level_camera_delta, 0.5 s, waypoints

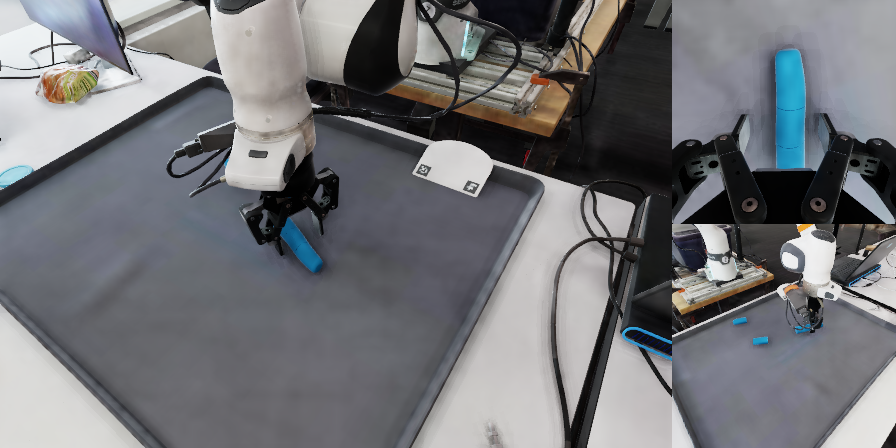R -85 457 416, 1 100 1, -85 1 -53, 65. Camera 474, -5 72 70, 100 6 0

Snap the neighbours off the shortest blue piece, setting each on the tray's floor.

R499501497500500500499
